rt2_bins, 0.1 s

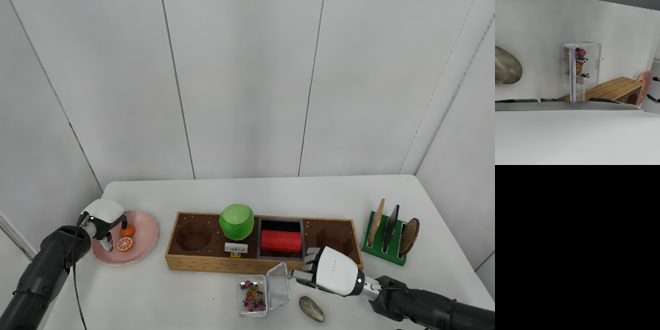R 372 -82 122, 9 68 -72, -2 73 68, 22, tips -59 131 172, -53 176 166, -41 122 106, -58 127 97, -85 124 93. L 542 422 68, 3 13 -99, 97 -26 0, 65, tips -4 110 189, -5 196 181, 5 124 115, 24 129 113, 45 130 116. Camera 13 36 834, 74 -1 -68, -2 -100 -1

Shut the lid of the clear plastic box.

0 128 128 128 128 128 128 180 128 128 128 128 128 128 128 128 128 128 128 128 128 128 128 128 129 128 128 128 129 62 128 128 128 128 128 128 128 128 128 128 128 128 128 128 128
